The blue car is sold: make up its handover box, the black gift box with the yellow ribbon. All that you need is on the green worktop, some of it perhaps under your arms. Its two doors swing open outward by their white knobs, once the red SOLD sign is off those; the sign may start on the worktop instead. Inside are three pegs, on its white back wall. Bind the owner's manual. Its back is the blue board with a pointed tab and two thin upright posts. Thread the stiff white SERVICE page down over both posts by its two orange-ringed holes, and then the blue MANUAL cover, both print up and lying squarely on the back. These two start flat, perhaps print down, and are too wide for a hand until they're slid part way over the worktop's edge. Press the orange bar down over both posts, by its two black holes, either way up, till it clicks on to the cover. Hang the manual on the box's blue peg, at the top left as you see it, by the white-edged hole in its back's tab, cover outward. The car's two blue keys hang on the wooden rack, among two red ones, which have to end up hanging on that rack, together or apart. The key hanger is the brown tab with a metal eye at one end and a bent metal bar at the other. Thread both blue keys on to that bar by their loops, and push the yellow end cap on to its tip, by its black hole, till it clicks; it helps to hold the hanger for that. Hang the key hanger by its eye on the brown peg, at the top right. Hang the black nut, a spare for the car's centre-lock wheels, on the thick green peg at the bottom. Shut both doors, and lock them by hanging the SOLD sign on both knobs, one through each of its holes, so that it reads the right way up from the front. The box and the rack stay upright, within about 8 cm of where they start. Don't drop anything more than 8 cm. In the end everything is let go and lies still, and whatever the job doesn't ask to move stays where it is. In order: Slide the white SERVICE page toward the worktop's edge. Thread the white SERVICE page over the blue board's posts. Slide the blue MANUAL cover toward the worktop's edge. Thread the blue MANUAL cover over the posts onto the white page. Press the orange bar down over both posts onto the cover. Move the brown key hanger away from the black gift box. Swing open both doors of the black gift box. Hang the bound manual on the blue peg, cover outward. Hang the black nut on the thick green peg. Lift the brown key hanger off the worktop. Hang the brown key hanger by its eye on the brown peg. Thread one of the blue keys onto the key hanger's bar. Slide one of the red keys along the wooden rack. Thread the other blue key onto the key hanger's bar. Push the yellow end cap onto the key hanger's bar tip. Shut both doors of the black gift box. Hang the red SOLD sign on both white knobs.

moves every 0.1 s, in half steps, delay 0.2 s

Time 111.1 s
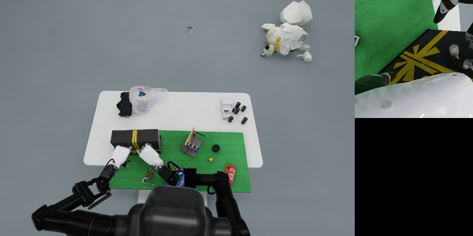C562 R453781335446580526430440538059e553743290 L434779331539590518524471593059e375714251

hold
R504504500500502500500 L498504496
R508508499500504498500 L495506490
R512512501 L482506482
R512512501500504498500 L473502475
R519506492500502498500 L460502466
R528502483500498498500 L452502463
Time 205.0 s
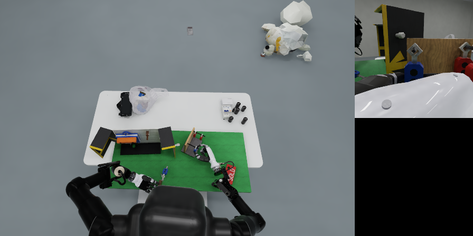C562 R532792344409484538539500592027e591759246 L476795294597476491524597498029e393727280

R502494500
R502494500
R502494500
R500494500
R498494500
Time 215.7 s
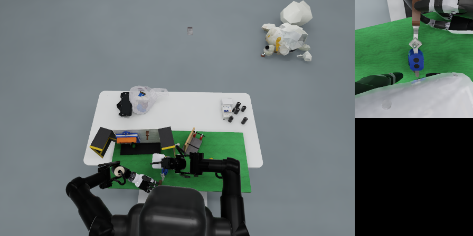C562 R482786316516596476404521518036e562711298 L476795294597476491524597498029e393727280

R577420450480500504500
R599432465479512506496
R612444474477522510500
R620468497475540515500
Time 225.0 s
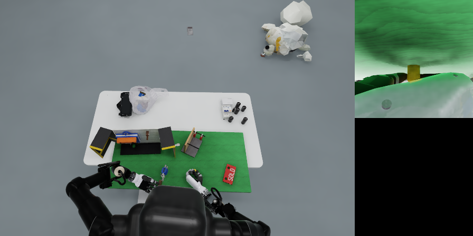C562 R529813318511565576401500514026e594757236 L476795294597476491524597498029e393727280

hold
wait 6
R500482496
R499466490
R503458486
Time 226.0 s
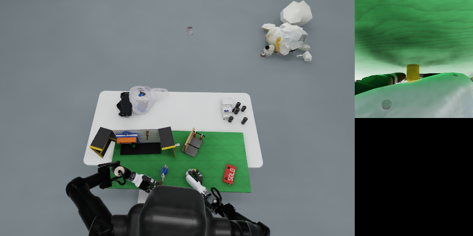C562 R529812318510565575401500514027e595757235 L476795294597476491524597498029e393727280

R504460485
R505470489511488487500
R505480491519478472500
R505486491524472461500
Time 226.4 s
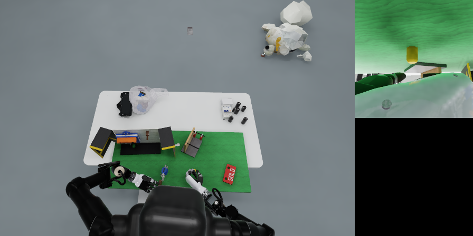C562 R528804315510562578401502511027e599753234 L476795294597476491524597498029e393727280

R505482493530470459500
R509482493531468454500
R514484495533468450500
R514486497535468450500e521468510
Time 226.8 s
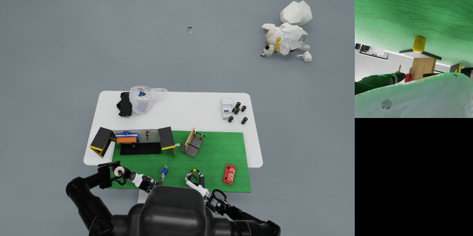C562 R529800314507542591405531493027e603748237 L476795294597476491524597498029e393727280

R514486497535468452500e519470508
R516488498535470452500
R518488498537470450500
R518488500539470452500
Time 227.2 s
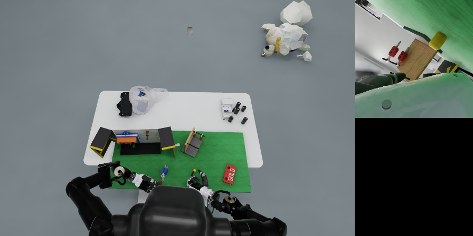C562 R531797313495516599426565485027e607741240 L476795294597476491524597498029e393727280

R517488504539472452500
R519490506539472452500
R517488506539472454500
R515486506542472455500
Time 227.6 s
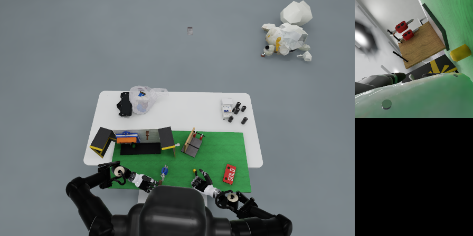C562 R534794313474492596456590495027e610735243 L476795294597476491524597498029e393727280

R513486509544472455500
R513488509544472455500
R515488508544472455500
R511488509544472455500
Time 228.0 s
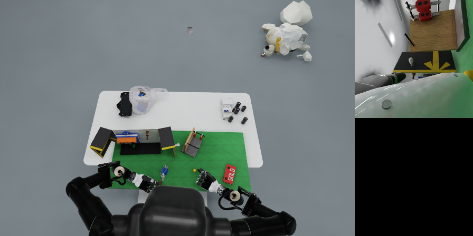C562 R536791315450475583485597520027e612731246 L476795294597476491524597498029e393727280

R509488509544470457500
R505488508544468459500
R505492506542468459500
R502494504542468459500
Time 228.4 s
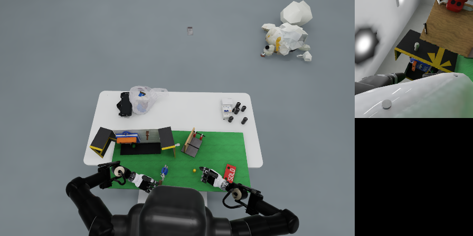C562 R537788316425471559506587550027e613727248 L476795294597476491524597498029e393727280

R500494504544468459500e502492502
R498498502542466459500e500496504
R498504500540464462500
R496510498540462462500
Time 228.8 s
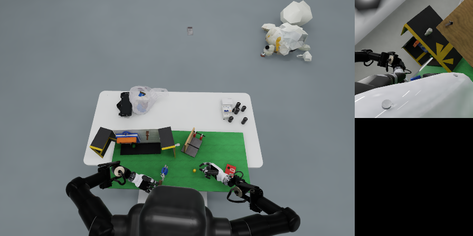C562 R536786316406482530512563576027e613725250 L476795294597476491524597498029e393727280

R496512498538462460500
R494516497538462460500
R494518497538462460500
R491526495534460460500
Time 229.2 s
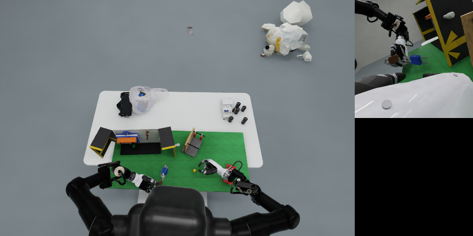C562 R534789316400507500502535594027e613724253 L476795294597476491524597498029e393727280

R492530497534458458500
R494534499532458456500
R496534502532460456500
R496534504532460456500
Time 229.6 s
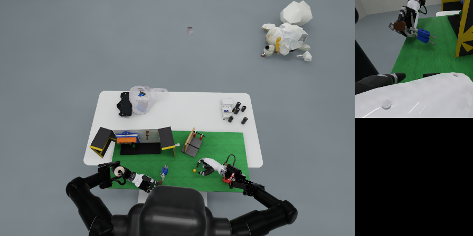C562 R533794315411540477480513597027e611724257 L476795294597476491524597498029e393727280

R494534505530460457500
R493530509528462459500
R491526513526464461500
R490520515524470465500
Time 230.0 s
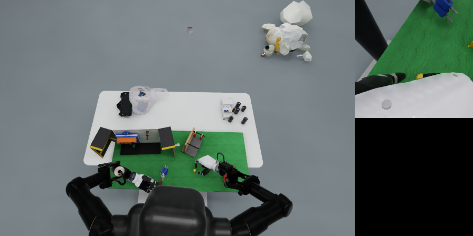C562 R532801316438571467455502589027e608724264 L476795294597476491524597498029e393727280

R488516515523472469500
R493508507512484483500
R496502500503496494500
hold
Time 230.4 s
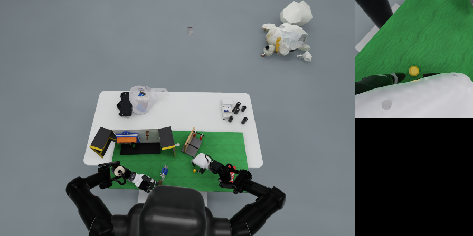C562 R530804319459586470440500580027e605725270 L476795294597476491524597498029e393727280

hold
R504504500
R504504500
R502502500
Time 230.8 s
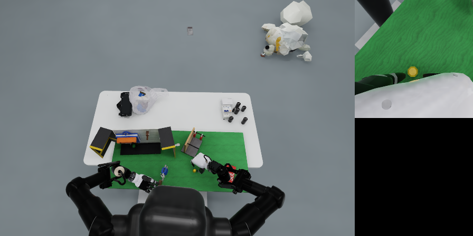C562 R530805319460587470440500580027e604726270 L476795294597476491524597498029e393727280

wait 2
R500514498500496500500
R498526496500492500500
R497524494498494500500
R497520494498494502500
R496518496500494502500
R497518494
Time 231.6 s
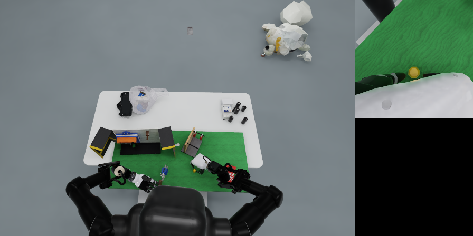C562 R530809318462587468436500577027e603727271 L476795294597476491524597498029e393727280

R497516494500496500500
R498514496
R498514496498496500500
R497514494498494500500
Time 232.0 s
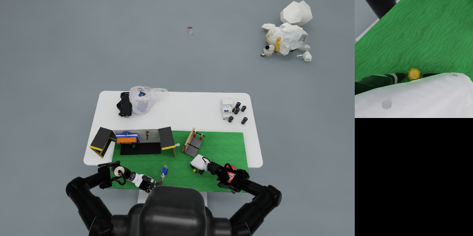C562 R530812318463587467434500575027e602729272 L476795294597476491524597498029e393727280

R498510496500498500469
R498504498500500502469
R500500498500500502486
R500500498500500500486
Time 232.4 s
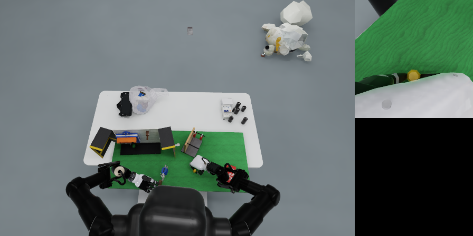C562 R529814317463587466432500574018e601729272 L476795294597476491524597498029e393727280

R502500500500500500486
R500500498
hold
hold
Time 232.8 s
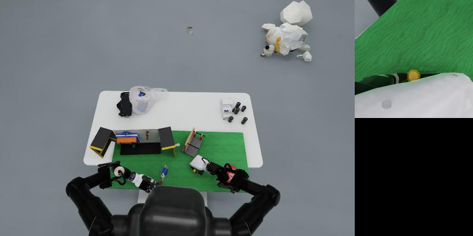C562 R529814317463587466432500574018e601729272 L476795294597476491524597498029e393727280

hold
R500480500
R500460500
R500448504
R501448506
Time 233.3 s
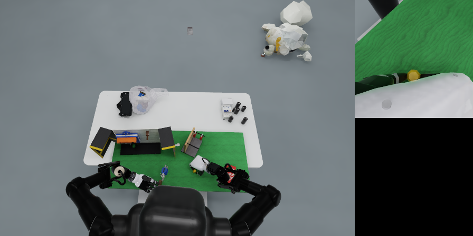C562 R529810317463586466432500574018e602728272 L476795294597476491524597498029e393727280

R468450487496490500490
R439450470492482503490
R415448455490470501490
R412448447490464497490
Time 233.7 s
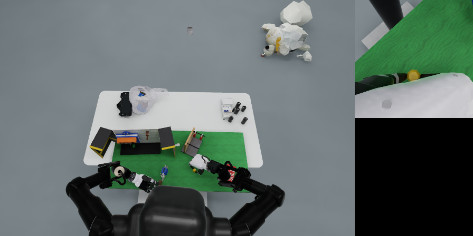C562 R524801314465585461428503570018e602723274 L476795294597476491524597498029e393727280

R405446454493454491490
R403448462496448484490
R396446489501454486490
R394448509505462487490
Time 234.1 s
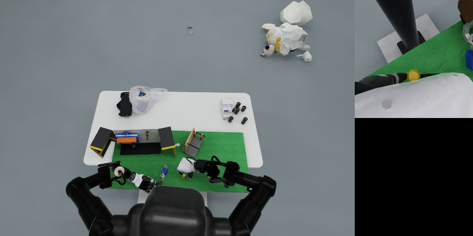C562 R507791303486584447411513545018e591721285 L476795294597476491524597498029e393727280

R393450517507474491490
R395450511506480497490
R412456505504486502490
R426464500504490502490
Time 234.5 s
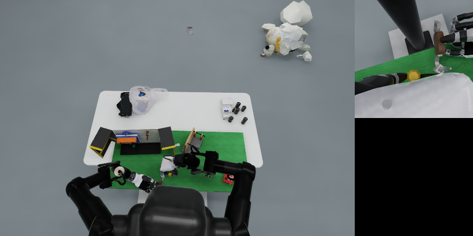C562 R486782305502586448405518526018e572716296 L476795294597476491524597498029e393727280

R460480498
R484492498
hold
hold
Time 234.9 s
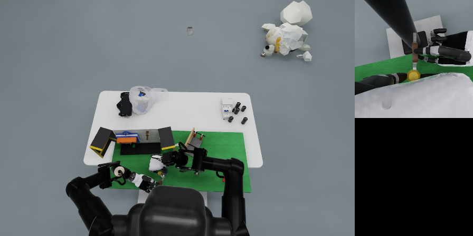C562 R477777306503587450404517523018e562714299 L476795294597476491524597498029e393727280

hold
R500504500498500498490
R500508500496500498490
R502514500
R502516500
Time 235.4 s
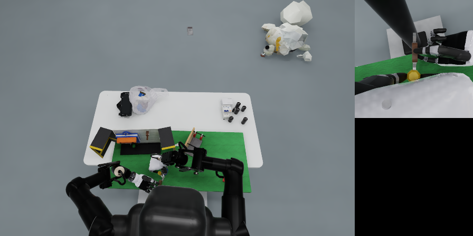C562 R477778306504586449404518522018e561714299 L476795294597476491524597498029e393727280

R502518498e496492500
R502518498e496490500
R504516504
R502514502
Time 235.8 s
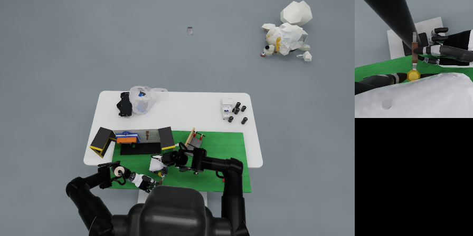C562 R478781305504586448404518522018e561714299 L476795294597476491524597498029e393727280

R504518502
R506520499
R508522497
R506520497
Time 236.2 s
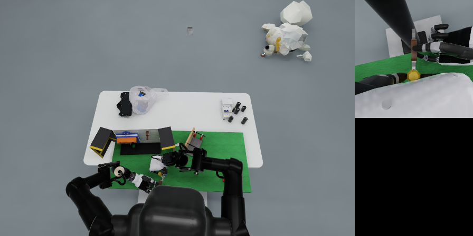C562 R478783306503586449404517522018e561714299 L476795293596475490524597498029e393727280

R506518497
R506518495
R506514495
R506510495
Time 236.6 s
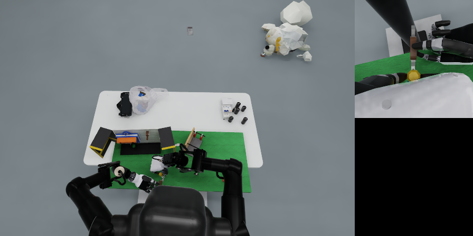C562 R478786306503586449404516523018e561715299 L476795294597476491524597498029e393727280

R506510495
R506510495
R506508495
R506508495
R508508495
R508508495
R506508495
R506508495
R508508495
R508508495
R506508495
R506508495498500496520
R508508495498500496520
R508508495498500498515
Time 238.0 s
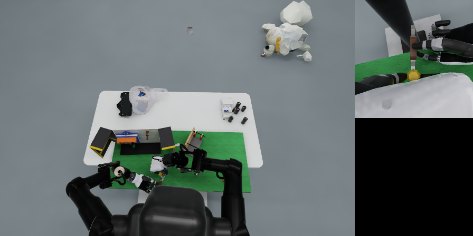C562 R478786306503586449404516523018e561716299 L476795294597476491524597498029e393727280

L495512490
L495510492
L497506494
L498504496
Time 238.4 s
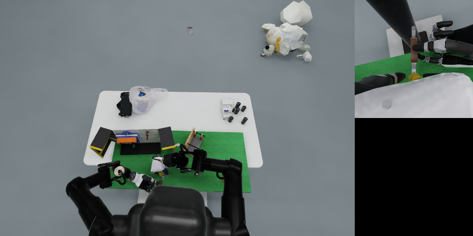C562 R479787305504585448404518523027e561716299 L477794294596475491525597498029e393727280

hold
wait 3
R497480506
R493460511
R492444519
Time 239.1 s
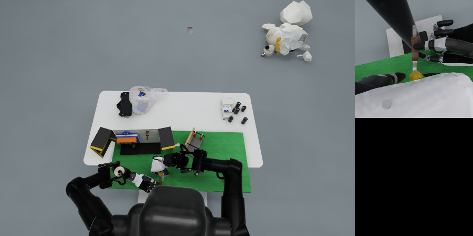C562 R479786305504585448404518522027e561715299 L476795294597475491524597498029e393727280

R492444519 Le510482521
R496466515 Le510482521
R497488508 L507490513
R540490478502488502500 L504496502
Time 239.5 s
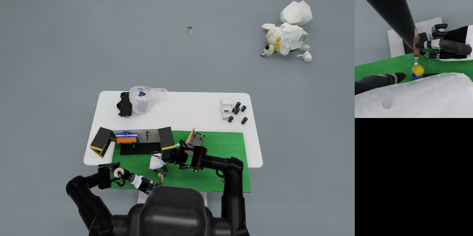C562 R477777308504585448404517522027e563710299 L476795294597476491524597498029e394726281

R579484451507476507500 L499504494
R609490450506478503500 L500486498
R622502457506486497500 L500468504e498462516
R628510476505496491500 L496462504e496454517
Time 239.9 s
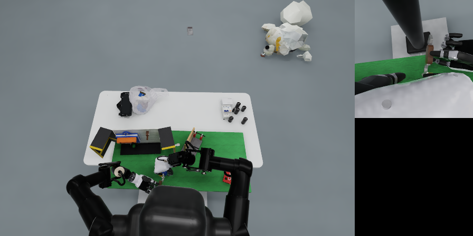C562 R491775300508587452402514510028e574707295 L477794293596475491525597498029e394724282

R629514488505502489500 L499458510
R630518510507512487500 L490470535504480502490
R629518521506518485500 L478482557504460502490
R626516533508524485500 L466490556500446502490
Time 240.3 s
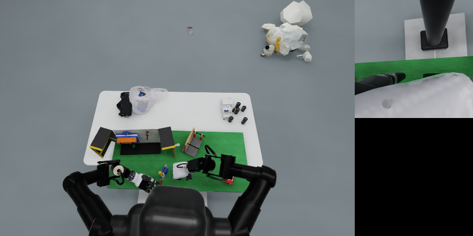C562 R517778298514589456403521511028e593703284 L477787295597475495525597499029e392718282

R625514537509528487500 L456494539494442503490
R617502540510532497500 L463496512482446500490
R611492543513534505500 L473496495471448495490
R567494529508522503500 L491496489467458489490
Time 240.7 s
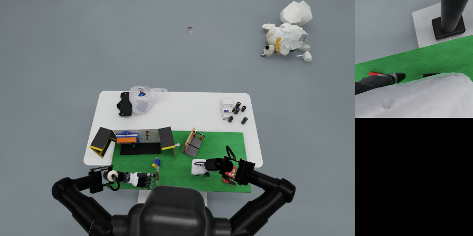C562 R541780305513590459408526529028e604700272 L471784304592476533523597505029e385715275

R525498509502510500500 L501494492466464485490
L502496498481480490490
L498502496494494499490
L496504500
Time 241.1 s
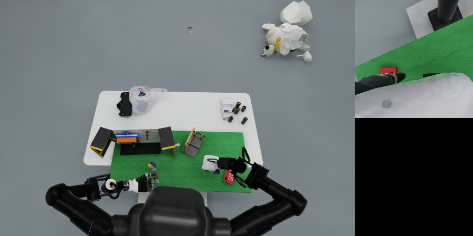C562 R550780308508592461411524539028e609699264 L471783303579478558532594492029e382714271

L496502502
L496502502
L496502502
hold
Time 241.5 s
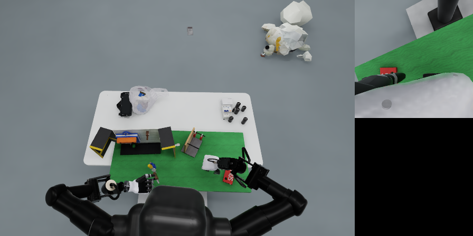C562 R550780308508592461411524539028e609699264 L471783303579479558532594491029e382715270

hold
L502500504500498498490e500504500
L509500511498496496490e502512500
L520498522493490493490e506524499
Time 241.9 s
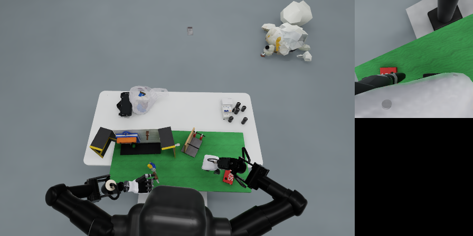C562 R550780308508592461411524539028e609699264 L471783303578479559532594492029e382715270

L529498529487486487490e508536497
L536498536484482482490e512548495
L539498544480478478490e515558490
L537494548473476475490e518566482
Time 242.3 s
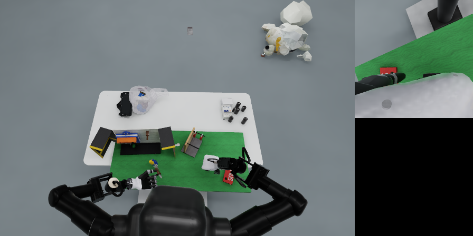C562 R550780308508592461411524539028e609699264 L475781311569476568541591490029e384721269

L530490553469472469490e522568476
L520492554466468463490e525572467
L506492558464464460490e528572461
L490496555461464456490e529570453
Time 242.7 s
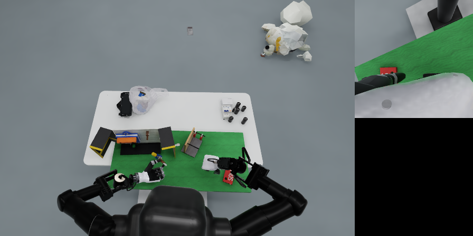C562 R550780308508592461411524539028e609699264 L480776325547477585562577486029e387733265

L473500553461464454490e531564448
L459506549461464454490e532558444
L446510542465464455490e534552442
L439516533469466457490e532544444
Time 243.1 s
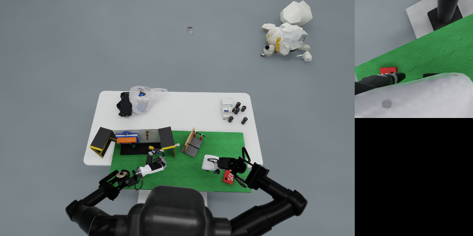C562 R550780308508592461411524539028e609699264 L474773339516491598587549490029e393745256

L438520521474470461490e529534451
L443518514481476468490e526526457
L456516507485482475490e521518468
L476514501490490485490e512512481
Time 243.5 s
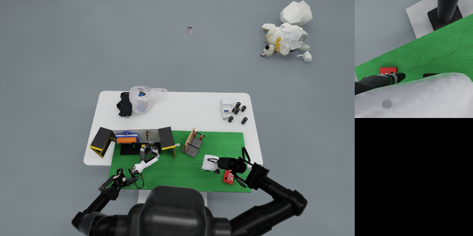C562 R550780308508592461411524539028e609699264 L460775346493507600597524505029e398752247

L492508497495496492490e505506491
hold
hold
hold
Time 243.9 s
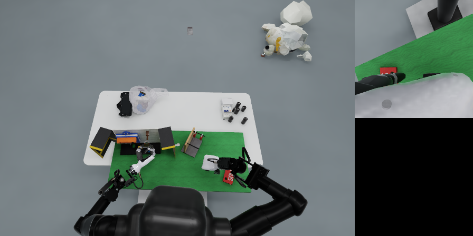C562 R550780308508592461411524539028e609699264 L457777346489512599598518509029e400754244

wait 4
L501500506500500504490
L501498510503502506490
L499498512503502508490
L499500512501502508490
